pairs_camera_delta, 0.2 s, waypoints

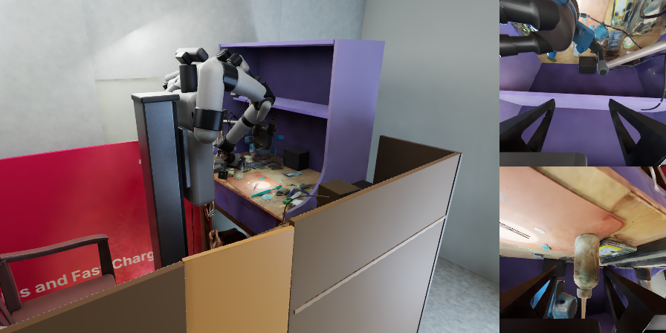R -60 3 1572, 40 46 80, -84 -16 51, 74. L 38 -328 1458, 47 68 56, -59 -23 77, 89. Camera 613, 0 -94 -34

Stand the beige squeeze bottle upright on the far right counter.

R: position x=-5 y=+1 z=+9 rotation rx=+0.3 ry=-0.8 rz=+1.2 grip=-9 | L: grip=-1
